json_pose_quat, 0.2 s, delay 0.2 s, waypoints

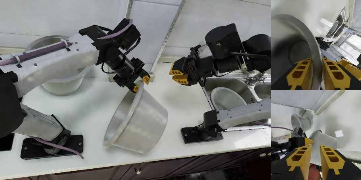R 113 -78 299, 35 54 -76, -36 -68 -64, 19. L 111 17 240, -13 -73 -67, 46 -64 61, 21. Camera -240 217 703, 56 -29 -78, -17 -96 23
{"right": {"position": [0.113, -0.078, 0.299], "rotation": [0.326, -0.909, 0.236, -0.110], "gripper": 0.019}, "left": {"position": [0.111, 0.017, 0.240], "rotation": [0.377, 0.893, 0.191, -0.154], "gripper": 0.021}}

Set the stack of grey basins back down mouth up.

{"right": {"position": [0.127, -0.111, 0.275], "rotation": [0.271, -0.931, 0.227, -0.093], "gripper": 0.018}, "left": {"position": [0.101, 0.003, 0.263], "rotation": [0.360, 0.914, 0.144, -0.122], "gripper": 0.000}}
